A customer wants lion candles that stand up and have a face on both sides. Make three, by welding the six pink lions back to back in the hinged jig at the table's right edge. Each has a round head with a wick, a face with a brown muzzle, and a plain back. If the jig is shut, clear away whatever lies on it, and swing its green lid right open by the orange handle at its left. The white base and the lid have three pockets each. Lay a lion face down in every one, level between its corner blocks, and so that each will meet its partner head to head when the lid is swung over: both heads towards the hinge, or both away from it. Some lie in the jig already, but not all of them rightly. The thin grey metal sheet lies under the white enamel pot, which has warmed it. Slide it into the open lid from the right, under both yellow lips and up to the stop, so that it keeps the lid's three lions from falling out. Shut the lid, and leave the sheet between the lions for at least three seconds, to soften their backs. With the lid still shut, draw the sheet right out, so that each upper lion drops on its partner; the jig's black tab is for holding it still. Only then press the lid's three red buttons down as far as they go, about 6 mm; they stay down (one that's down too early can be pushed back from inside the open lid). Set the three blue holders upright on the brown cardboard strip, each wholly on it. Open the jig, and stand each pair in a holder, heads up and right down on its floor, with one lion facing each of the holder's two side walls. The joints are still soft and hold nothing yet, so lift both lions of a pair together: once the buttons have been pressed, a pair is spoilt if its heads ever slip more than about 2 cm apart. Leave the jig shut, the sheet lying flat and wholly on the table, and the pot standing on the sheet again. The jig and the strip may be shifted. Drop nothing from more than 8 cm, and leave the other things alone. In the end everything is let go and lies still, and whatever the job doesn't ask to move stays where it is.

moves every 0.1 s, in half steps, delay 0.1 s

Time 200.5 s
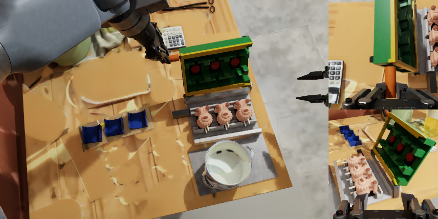C569 R569688335416552515517500599051e626599247 L490684356533594506517501401017e427571281

L494540549
L497534540
L497538533
L497548535e498554530
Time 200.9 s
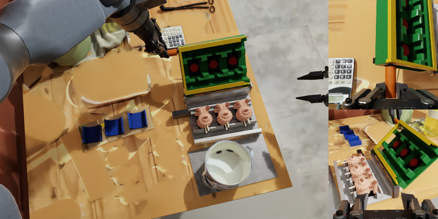C569 R569688335416552515517500599051e626599247 L489691364533594506517500401017e428580287

L497558533e494560530
L499552524
L500530514
L501526509
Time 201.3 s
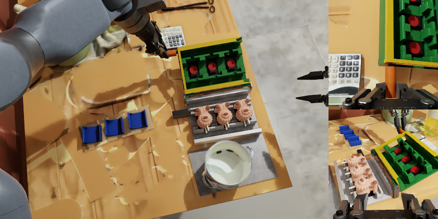C569 R569688335416552515517500599051e626599247 L488703369533594506517500401017e428590292

L501528509
L501530509e489530509
L502516506e484524505
L502510503
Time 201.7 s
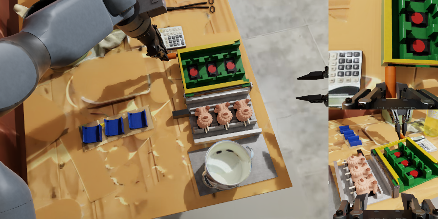C569 R569688335416552515517500599051e626599247 L488708370533594506517500401017e428594294

L502510503
L502512503
L502510503
L502508503e487514502
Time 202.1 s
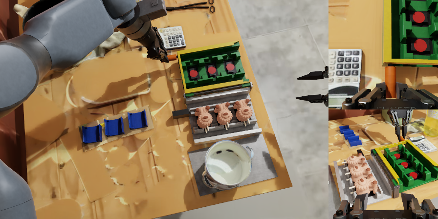C569 R569688335416552515517500599051e626599247 L488710370533594506517500401017e427597295

L502508503e485516503
L504508502
L502506503
hold
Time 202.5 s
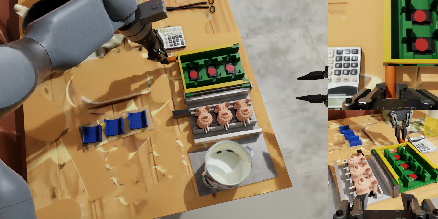C569 R569688335416552515517500599051e625599247 L488712371533594506517500401017e426599295

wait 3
R491502497504494495500
R482504495509486492500
R468504492513478487500 L500500500502500499527
R463506491517472482500 L500500500502500499527
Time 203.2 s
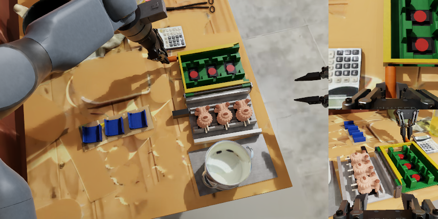C569 R566689333418557511508493599051e624598249 L488712371534594507517501401020e425599295

R457502490520470482500 L498500497500500500522
R457504490520470482500e493492507 L498500497498500501507
R458504487517470482500e496496505 L490474495e483492492
R455502489518472484500 L480448494e474474486
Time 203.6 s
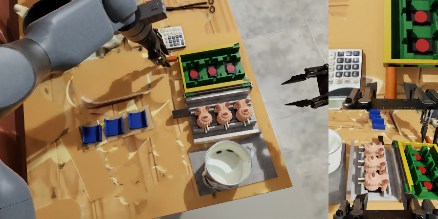C569 R560691331425566503487482597051e622594251 L488712371534594507516501401042e424598295

R456506488518470484500 L467442483506504506500
R454502487518468484500 L459454467511512514500
R456504488519470481500e492492510 L458480446516518521500
R456502488519470481500e494498506 L459494441521520525500
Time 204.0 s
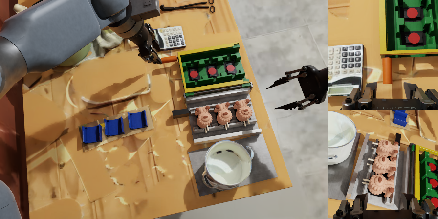C569 R552693329437577497461472588051e619591254 L480702367527595514509512401042e418588289

R454502487518470484500 L460502431520522527500
R455506486518470484500 L459502429519522526500e496432457
R455504486518470484500 L458502432519522526500e504434459
R456504488517470482500 L456502436520522527500
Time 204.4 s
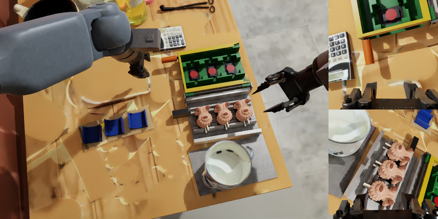C569 R544694327448585496440467573051e616589256 L472702356512595527491528405042e415576281

R456504488517470482500e485492517 L458502439520520527500
R456504488518470484500e486494516 L456500443520520527500
R456508483518470484500 L453498450515522523500e523450466
R456508483517470482500 L452498452510524522500e528452465
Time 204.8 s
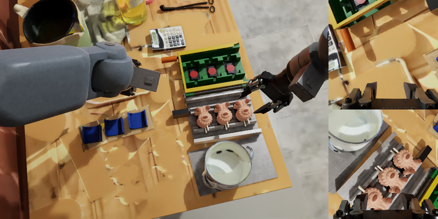C569 R537696326459591497424468557051e612586259 L465702348502592540473539412042e416568274

R455504486517468482500 L444492462494526516500
R458504487519468481500 L444492462478528510500
R457504485519470481500 L436484482477526508500
R456504483517470482500 L437482491477526505500
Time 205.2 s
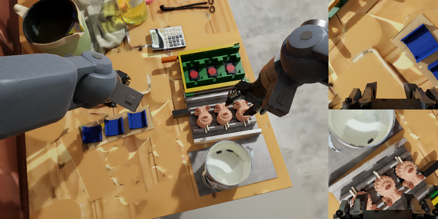C569 R529697323475597504409475532051e605581265 L454701338502595530449527418042e417561268

R457506485517470482500e463484524 L436480496477526505505
R458506487517470482500e460486523 L436478501478526507505
R460508483515470483500 L440478503478524507500
R469508485515474486500 L447482503483520506500
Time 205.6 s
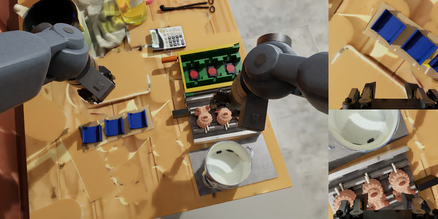C569 R522698322485598511402484512051e598578269 L445698336503599514434512426046e414561267

R474506489511482488500 L454488503487516506500
R475504490510482489500 L465492501489512505500
R477502494510482489500 L472494501492508503500
R481502493509486492500 L477496501494506502500
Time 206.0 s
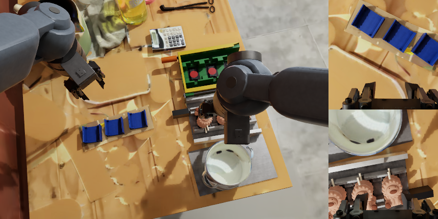C569 R516700320492598518400493495051e590575272 L438695336502600503424504435047e413563268

R484502494507488493500 L478496500495504503500
R488500493504492495500 L481498500498504504500
R488500496504492495500 L486498500
R489500498506490494500 L490498499
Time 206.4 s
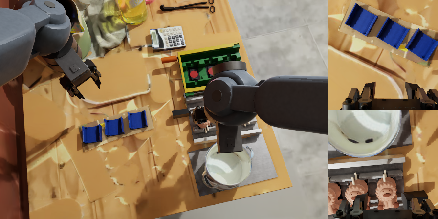C569 R514700319495598522401497489051e586574274 L435695336501600501422501437047e413564269

R485502495506490494500 L492498498
R488502496506492494500 L493500500
R493500497503494498500 L493500500
L492498498
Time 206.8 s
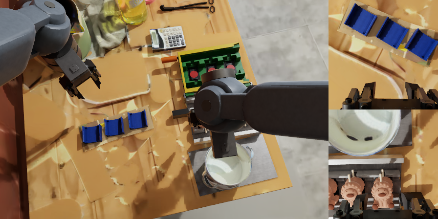C569 R512700319497597525401501483051e583573275 L435695336501600501422501437047e413564269

L492498498
L493500500
L493498500
L492498498
L493498500
L493498500
L493498500
L493498500
L493498500
L493500500
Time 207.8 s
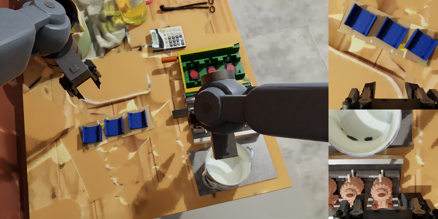C569 R512700319497597525401501483051e583573275 L435695336501600501422501437047e413564269

L496498501
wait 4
R501520504
R502540511
R505550508
